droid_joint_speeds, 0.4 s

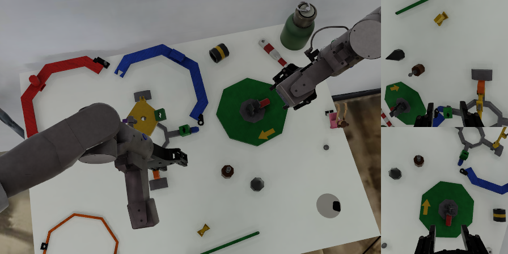R joints 111 59 -121 -89 32 -8 67, 439 -233 171, 2 42 -91, 90 38 19, 43. L joints -112 34 127 -104 4 -32 -35, 349 31 123, -7 -39 -92, 8 92 -39, 42. Camera 156 33 960, 31 -6 -95, -21 -98 0

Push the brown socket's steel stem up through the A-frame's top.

[0.11, -0.03, -0.15, 0.00, 0.06, -0.03, -0.05, 0.38, 0.15, -0.25, -0.17, -0.02, -0.94, 1.11, -0.41, 0.38]
